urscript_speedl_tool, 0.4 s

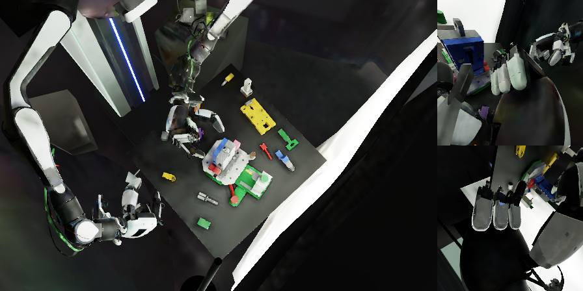R -208 1127 182, 48 9 87, -62 -67 41, 55, tips 35 114 71, 39 35 78, 22 74 5, 36 74 -9, 47 74 -25. L -23 1091 320, 73 44 -52, -59 2 -81, 76, tips 42 -124 77, 40 -22 82, 28 -73 16, 41 -70 3, 56 -67 -11. Camera 1244, 0 96 27, 100 0 0

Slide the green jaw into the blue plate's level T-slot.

speedl(in_tool([-0.088, -0.141, -0.025, 0.27, 0.68, -0.85]), a=5) # right
rq_move(92) # right
set_thumb([0.000, 0.000, 0.000]) # right
set_index([0.000, 0.000, 0.000]) # right
set_middle([0.000, 0.000, 0.000]) # right
set_ring([0.000, 0.000, 0.000]) # right
set_little([0.000, 0.000, 0.000]) # right
speedl(in_tool([0.115, -0.082, -0.090, 0.05, 0.89, 0.39]), a=5) # left
rq_move(95) # left
set_thumb([0.002, 0.018, 0.000]) # left
set_index([0.003, -0.014, -0.002]) # left
set_middle([0.000, 0.000, 0.000]) # left
set_ring([0.000, 0.000, 0.000]) # left
set_little([0.000, 0.000, 0.000]) # left
